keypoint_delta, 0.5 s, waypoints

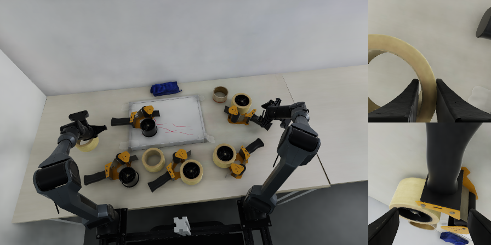R 362 898 565, -39 79 47, -58 19 -79, 73. L -450 891 448, -10 95 30, 95 0 31, 16. Camera 1001, -2 87 50, 100 2 0

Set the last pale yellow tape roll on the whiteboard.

R500500500502500504497501496 L554439506497500494527500510
